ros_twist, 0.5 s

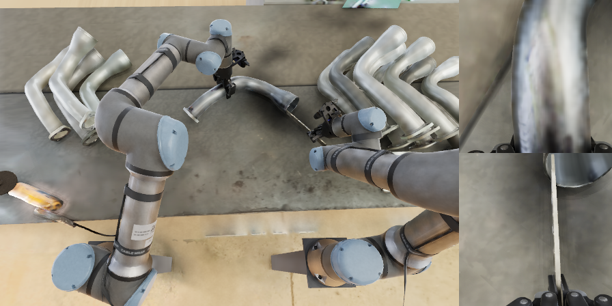R 495 -384 49, 32 30 -90, 65 -76 -2, 6. L 699 -25 56, -11 -4 -99, -81 -57 11, 58. Camera 1 -22 970, 40 -2 -91, -2 -100 2

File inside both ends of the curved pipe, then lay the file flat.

right_twist: {linear: {x: 0.014, y: -0.002, z: 0.065}, angular: {x: 0.05, y: 0.05, z: -0.02}}
right_gripper: {position: 0.000}
left_twist: {linear: {x: 0.000, y: 0.000, z: 0.000}, angular: {x: 0.00, y: 0.00, z: 0.00}}
left_gripper: {position: 0.018}
